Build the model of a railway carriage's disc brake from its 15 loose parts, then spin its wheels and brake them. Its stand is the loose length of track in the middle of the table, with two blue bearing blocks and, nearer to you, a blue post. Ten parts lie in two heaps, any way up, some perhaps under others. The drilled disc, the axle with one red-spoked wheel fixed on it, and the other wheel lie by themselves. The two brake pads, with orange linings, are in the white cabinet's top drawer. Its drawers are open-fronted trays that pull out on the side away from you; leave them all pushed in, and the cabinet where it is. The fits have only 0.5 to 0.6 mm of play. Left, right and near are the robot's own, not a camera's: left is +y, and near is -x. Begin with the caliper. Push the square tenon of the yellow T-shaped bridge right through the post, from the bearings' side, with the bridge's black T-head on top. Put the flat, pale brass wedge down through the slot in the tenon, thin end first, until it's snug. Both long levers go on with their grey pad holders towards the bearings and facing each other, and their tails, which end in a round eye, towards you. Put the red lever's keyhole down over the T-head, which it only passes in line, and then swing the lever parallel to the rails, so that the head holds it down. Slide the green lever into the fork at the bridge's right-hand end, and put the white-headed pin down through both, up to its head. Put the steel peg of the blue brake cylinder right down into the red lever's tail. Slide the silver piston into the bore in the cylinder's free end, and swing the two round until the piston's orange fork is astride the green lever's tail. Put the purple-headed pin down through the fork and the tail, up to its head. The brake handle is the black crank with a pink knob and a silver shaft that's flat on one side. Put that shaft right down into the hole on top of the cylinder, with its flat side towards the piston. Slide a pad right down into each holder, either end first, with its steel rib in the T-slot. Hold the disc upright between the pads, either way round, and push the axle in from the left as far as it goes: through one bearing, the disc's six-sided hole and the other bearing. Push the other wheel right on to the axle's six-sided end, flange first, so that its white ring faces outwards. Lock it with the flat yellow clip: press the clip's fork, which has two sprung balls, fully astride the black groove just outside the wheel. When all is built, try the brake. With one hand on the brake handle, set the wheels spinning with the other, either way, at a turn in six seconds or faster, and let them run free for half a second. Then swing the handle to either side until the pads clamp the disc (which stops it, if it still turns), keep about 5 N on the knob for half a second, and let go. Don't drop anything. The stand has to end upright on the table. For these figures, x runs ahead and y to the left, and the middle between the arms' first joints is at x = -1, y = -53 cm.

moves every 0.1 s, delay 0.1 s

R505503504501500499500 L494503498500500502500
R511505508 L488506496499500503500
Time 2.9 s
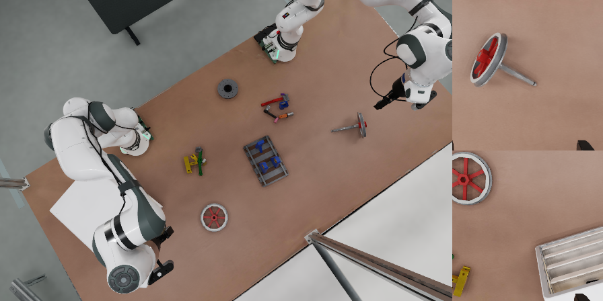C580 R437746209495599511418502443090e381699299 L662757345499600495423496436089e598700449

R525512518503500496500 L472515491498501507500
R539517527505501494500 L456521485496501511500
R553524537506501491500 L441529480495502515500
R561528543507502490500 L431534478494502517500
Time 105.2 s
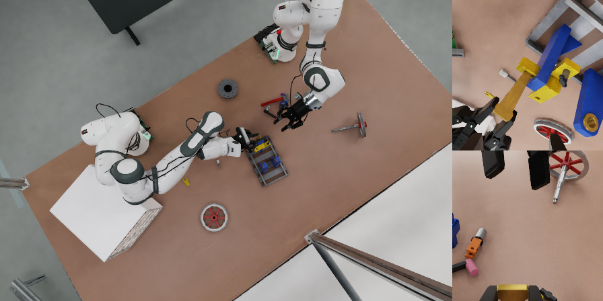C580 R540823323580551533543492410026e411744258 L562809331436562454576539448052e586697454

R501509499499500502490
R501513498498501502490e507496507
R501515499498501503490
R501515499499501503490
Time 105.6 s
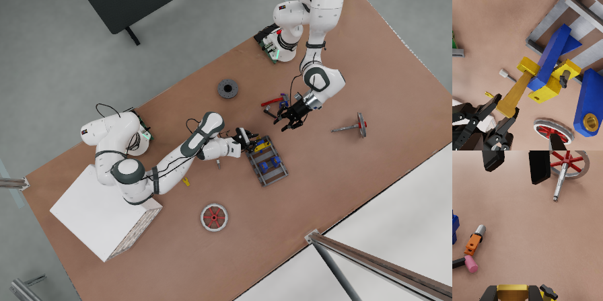C580 R540825322579551533543491410026e411745258 L562809331436562454576539448052e586697454

R501514499500502503490
R500517498500502503490
R500519498500502503490
R500520498501502502490
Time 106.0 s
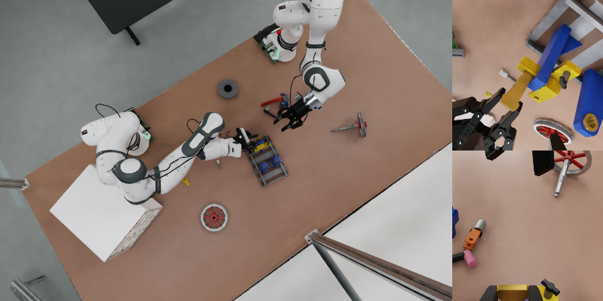C580 R541828322579552533544490411026e412746258 L562809331436562454576539448052e586697454

R501519498501502502490
R501519498502503502490e508505504
R501517498502503502490e508502505
R500518498501503503490
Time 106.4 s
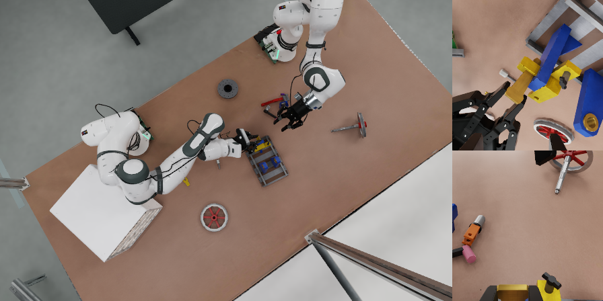C580 R541831322579552533543491410026e413747258 L562809331436562454576539448052e586697454

R500518498500502503490
R499517498500502503490
R499518497501502503490
R499520497501502503490
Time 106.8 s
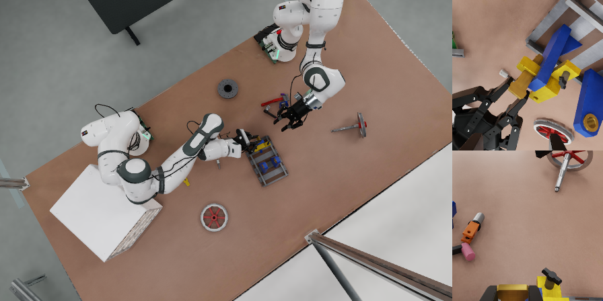C580 R541832322579552533543490410026e414748258 L562809331436562454576539448052e586697454

R499520497501502503490
R499520497501502503490
R499520497501502503490
R499520497501502503490
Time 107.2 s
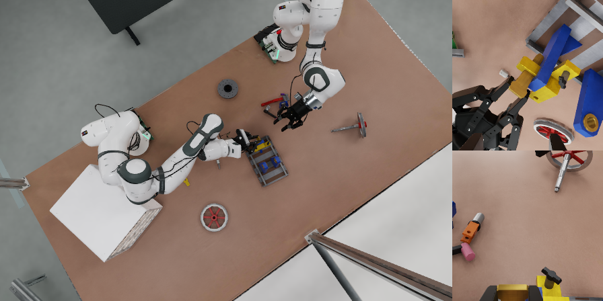C580 R541832322579551533543490410026e414749258 L562809331436562454576539448052e586697454

R499520497501502503490e508502505
R499520497500502504490e508501505
R499519497500502504490
R499518497500502504490
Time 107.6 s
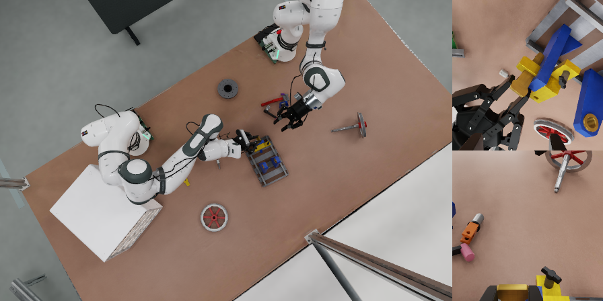C580 R541833322580551533543491410026e415749258 L562809331436562454576539448052e586697454

R498518497500502504490
R498518497500502504490
R498518497500502504490
R498517497500502504490
R498517497500501504490
R498517497499501505490
R499518498499501506490
R499519498498501508490
R499519498497501510490
R499519498496501511490
R500500500500500500490
R500500500500500500490
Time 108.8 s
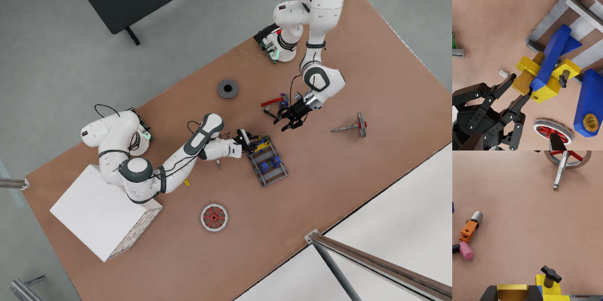C580 R542833322579552532542491410026e415748259 L562809331436562454576539448052e586697454

hold
hold
hold
R500500500501500500528 L499502502498503496475
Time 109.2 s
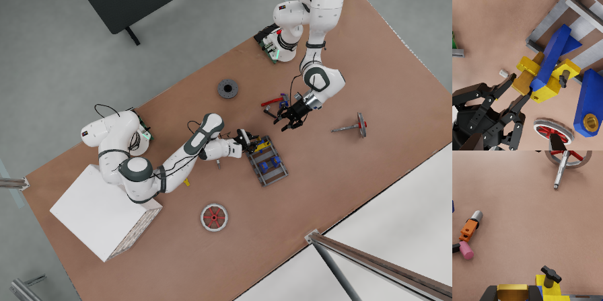C580 R542833322579552532542491410026e415748259 L562809331436562454576539448052e586697454

R500500500501500500528 L497504504495506492475
R500500500501500500528 L495508509490515482477
R500499500500500500518 L492511514485522474494
R498497498 L489515519481532466500
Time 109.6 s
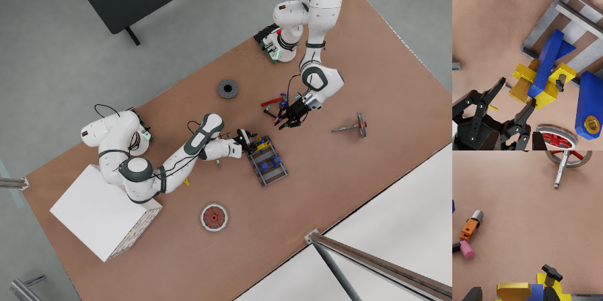C580 R541834322579552532542491410054e415748259 L561811333440568457574525437027e585697455

R496495497 L487517523478540461500
R490491495 L486519525479546459500
R483487494 L487520526481549459500
R476482494 L487520526484552460500
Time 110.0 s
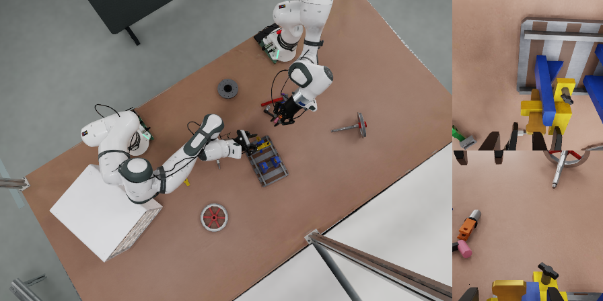C580 R541833321579552532542491410054e413748258 L557817340456583465541484410027e583697459

R471479493 L488520526486554461500
R471481494 L488521526490557463500
R472484495e477468503 L488521526493558465500
R478490498e485469508 L488521525497559467500
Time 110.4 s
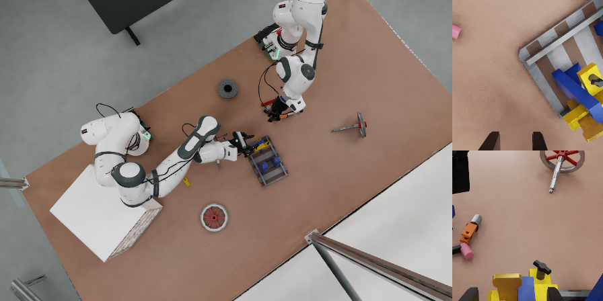C580 R536828318581549533542492409054e408747255 L553823348477594475476470408027e580697460

R483494500498500503500 L490521524500560469500
R488497502498500503500 L491522525506561471500
R491497501498500503500 L491523524510562472500
R492498500498501503500 L490524521514562474500
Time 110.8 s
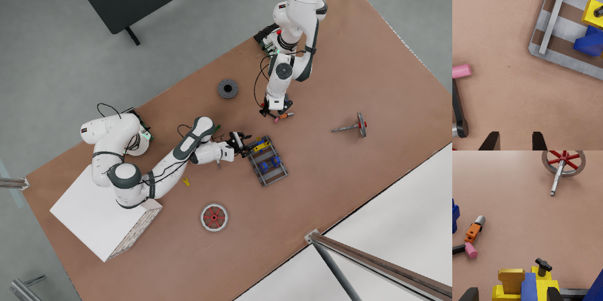C580 R534827318581549533543491410054e406745254 L550829358499599484420490441027e578697460

R492498499498501504500 L487524517518562475500
R493498498498501503500 L484526516523562478500
R495497496497501503500 L480528515527561480500
R498497495497500502500e500479512 L478529516531560482500
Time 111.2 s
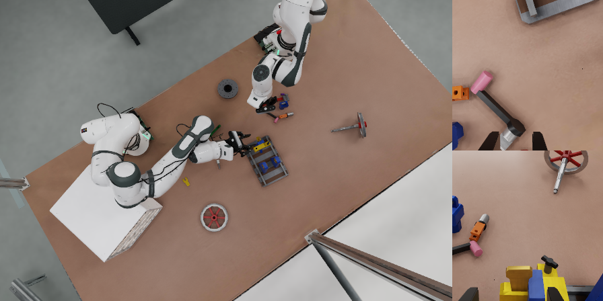C580 R532827319580551533542493410054e405743255 L548833366521598495402521501027e577698454

R500498496 L477530516534559483500
R502498497 L477530516538558485500
R502499500 L477530517541557486500
R503500502 L478529515541551489500
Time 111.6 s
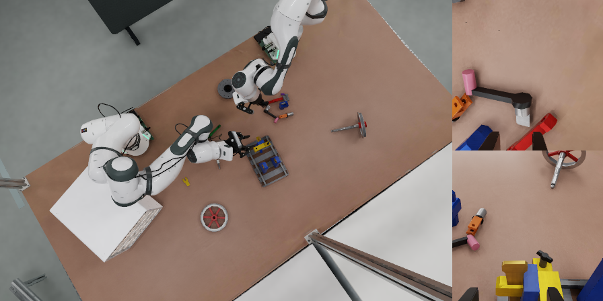C580 R531826318579553531542491410054e405738258 L544839374544589509432527569027e574703439

R503501503 L479528514539545491500
R503501502 L483524509533533494500
R503500501 L486520506527524496500
R503499500 L490514502519514498500
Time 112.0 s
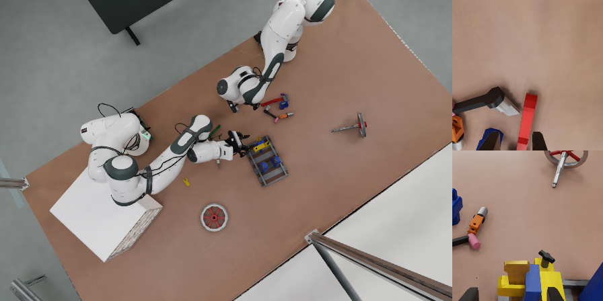C580 R531827318579553532543490410054e405738258 L541844378555582516461508592027e571708428

R503499500 L492510500513508500500
R503499500 L494507499509505500500
R503499500 L495506499507504500500
R503500500 L495506500506503500500
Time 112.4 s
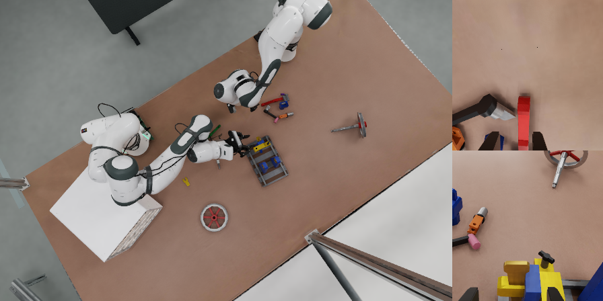C580 R531827318579553532543490410054e405738258 L540845377556581517465504593027e570711424

R502500501 L495506500506502500500
L495507500505502501500
L495507500504501501500
L497505501
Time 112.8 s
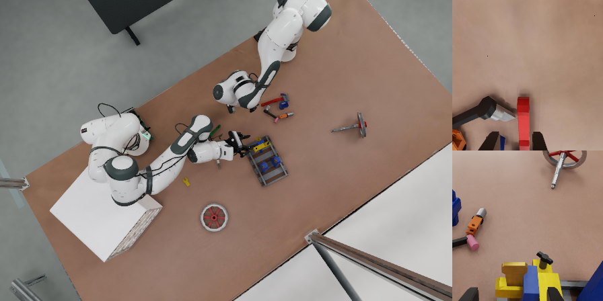C580 R531827318579553532542491410054e405738258 L539846377556581519467501594027e570712423

L499502501
hold
L501497500
L501497500
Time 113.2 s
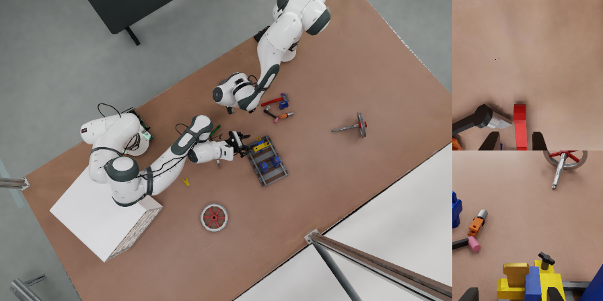C580 R532827318579552532542492410054e405739257 L539847377556580521467499594027e570713421

L501497500
L502497501
L502497501
L502497501
L502497501
L502497501
L502497501
